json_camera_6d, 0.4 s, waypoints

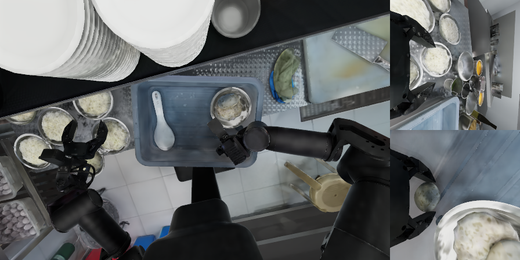R 167 59 821, 16 -3 99, 79 -60 -15, 91. L -413 -48 667, 0 -91 41, 100 0 -1, 103. Camera 805, 0 23 -97
{"right": {"position": [0.167, 0.059, 0.821], "rotation": [-0.596, -0.799, 0.077, 0.786, -0.600, -0.146], "gripper": 0.091}, "left": {"position": [-0.413, -0.048, 0.667], "rotation": [-0.013, -0.411, -0.911, 1.000, -0.002, -0.014], "gripper": 0.103}}

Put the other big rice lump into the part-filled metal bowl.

{"right": {"position": [0.167, 0.064, 0.750], "rotation": [-0.608, -0.794, -0.005, 0.787, -0.601, -0.143], "gripper": 0.088}, "left": {"position": [-0.413, -0.048, 0.667], "rotation": [-0.013, -0.411, -0.911, 1.000, -0.002, -0.014], "gripper": 0.103}}
